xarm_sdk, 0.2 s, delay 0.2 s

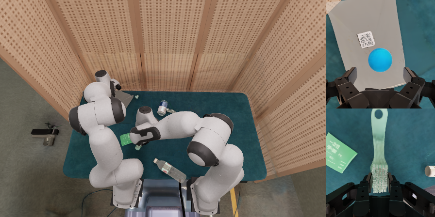R 238 193 105, -26 13 -95, -45 -89 0, 27. L 539 439 107, 0 0 -100, -56 -83 1, 85. Camera -134 34 1268, 49 2 -87, 7 -100 2
right.set_servo_cartesian([238.2, 193.4, 105.3, -179.9, 17.3, -26.7])
right.set_gripper_position(271)
left.set_servo_cartesian([538.5, 439.5, 106.8, 179.7, 0.1, -34.0])
left.set_gripper_position(848)

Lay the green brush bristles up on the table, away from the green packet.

right.set_servo_cartesian([237.1, 191.6, 112.1, -179.7, 17.0, -26.5])
right.set_gripper_position(4)
left.set_servo_cartesian([538.6, 439.5, 110.2, 179.9, 0.1, -34.0])
left.set_gripper_position(850)
